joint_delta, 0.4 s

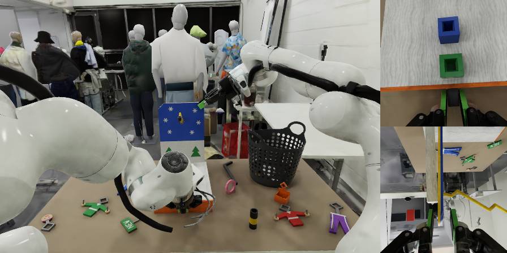R joints -10 36 38 -61 33 104 103, 676 -49 356, -6 81 -58, -100 -4 4, 29. L joints 43 -23 -94 -145 8 165 -62, 392 29 41, 53 2 -85, 3 -100 0, 17. Camera -309 -14 611, 94 1 -34, 1 -100 -2

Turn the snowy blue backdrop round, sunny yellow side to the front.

R514505499489498525498501 L500500500500500500500483
